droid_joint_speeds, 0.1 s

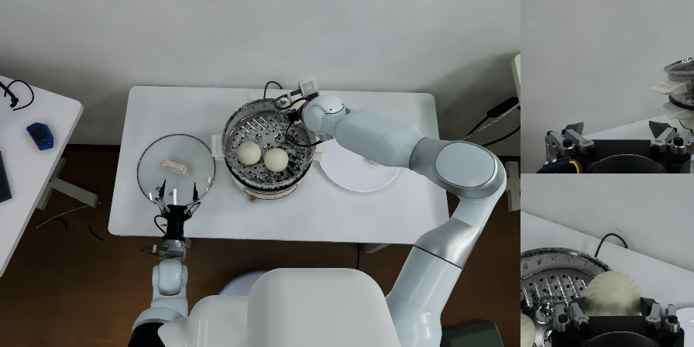R joints 48 64 -100 85 138 -26 27, 646 -69 254, 47 18 -86, 36 -93 0, 71. L joints 96 -84 -40 -112 5 -10 5, 433 284 186, 100 -1 -7, -2 -97 -25, 90. Camera 76 22 1345, 32 1 -95, 2 -100 -1

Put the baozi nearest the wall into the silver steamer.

[-0.10, 0.29, 0.10, -0.08, 0.19, 0.11, 0.22, 0.24, 0.00, 0.00, 0.00, 0.00, 0.00, 0.00, 0.00, 0.00]
